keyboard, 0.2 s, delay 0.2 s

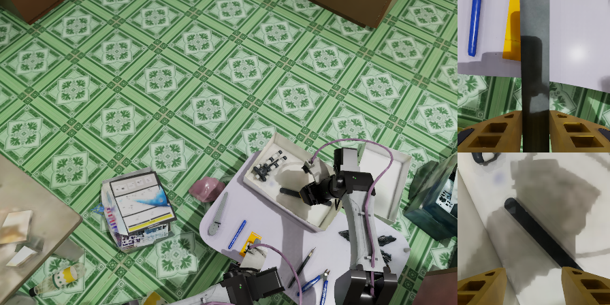R 257 966 318, -31 92 23, 85 16 50, 42. L 51 990 79, 12 93 34, 92 2 -38, 19. Camera 1321, 0 91 42, 100 0 0

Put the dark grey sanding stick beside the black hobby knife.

R> i2 q7 l2 L> d16 f3 w12 e2 x3
